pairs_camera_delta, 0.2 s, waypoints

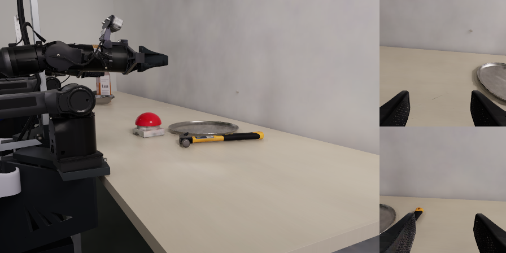R -77 -155 786, 88 -5 46, 47 13 -88, 59. L -355 -209 1314, 87 13 48, 47 8 -88, 58. Camera 240, 0 -98 -18

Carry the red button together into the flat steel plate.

R: position x=-15 y=-38 z=+26 rotation rx=+0.8 ry=-9.0 rz=-9.3 grip=-3 | L: position x=+13 y=-44 z=-28 rotation rx=+11.1 ry=+9.6 rz=-5.2 grip=-2
